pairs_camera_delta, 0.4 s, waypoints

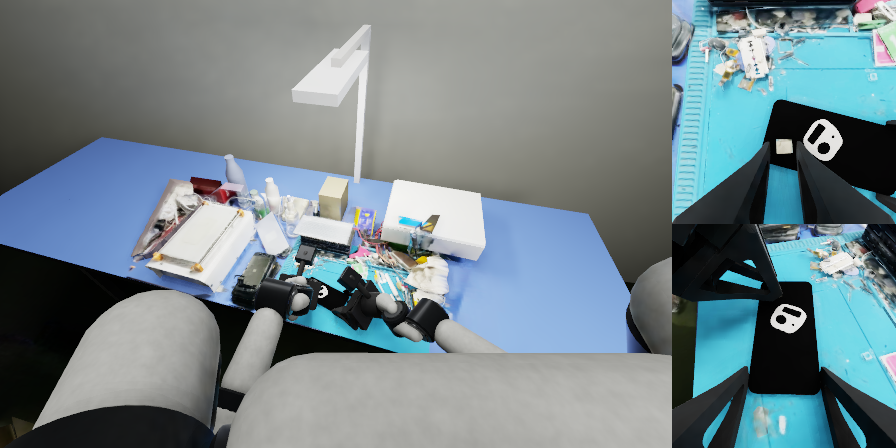R 15 204 711, -69 15 71, 49 -62 61, 61. L -77 174 727, 15 18 97, 96 20 -18, 23. Base. Camera 667, -1 -69 -72

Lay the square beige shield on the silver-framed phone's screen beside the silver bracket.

R: position x=+0 y=+0 z=+0 grip=-3 | L: position x=-1 y=+1 z=-4 rotation rx=-1.0 ry=-0.2 rz=+0.2 grip=-1
